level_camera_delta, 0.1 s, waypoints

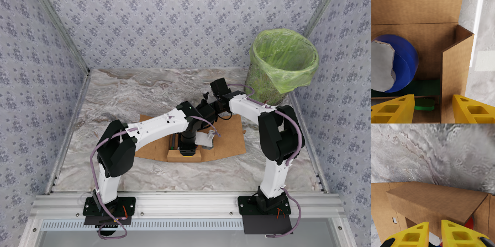R 44 777 490, -65 74 14, 73 67 -13, 10. L 4 771 329, -2 100 -4, -2 -4 -100, 35. Camera 853, -1 87 50, 100 1 0

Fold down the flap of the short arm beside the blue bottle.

R503507495496500496499 L498516506503500500499
